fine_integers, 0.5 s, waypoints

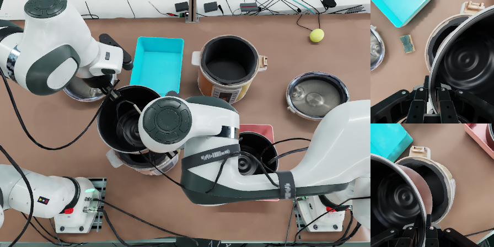R 136 127 405, 19 18 -97, -70 -66 -26, 12. L 287 277 403, 0 0 -100, -72 -70 0, 12. Camera -35 32 1047, 33 1 -94, -1 -100 -2
13572,12670,40534,-26623,11503,-1498,1235,28745,27696,40316,28892,-12246,-60,1215

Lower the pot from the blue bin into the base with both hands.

13685,12571,30050,-26828,11614,-1179,43,28651,27361,29120,28603,-12307,-317,1
